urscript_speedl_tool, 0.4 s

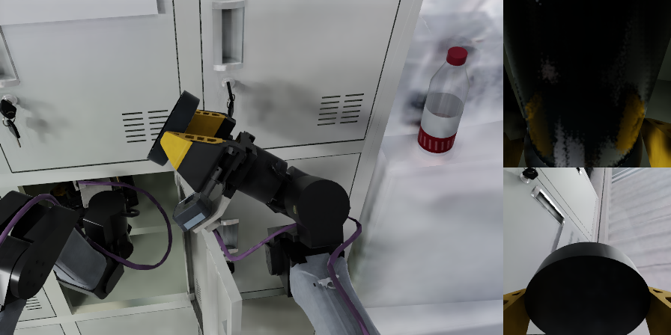R -71 458 465, -89 -41 22, 1 -48 -88, 86. L -278 820 697, -43 6 90, 90 -3 43, 93. Camera 1112, 3 74 67, 100 -3 0

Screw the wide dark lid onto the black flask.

speedl(in_tool([0.000, 0.000, 0.000, 0.00, 0.00, 0.00]), a=5) # right
rq_move(130) # right
speedl(in_tool([-0.001, 0.000, -0.002, 0.00, 0.00, 0.00]), a=5) # left
rq_move(117) # left
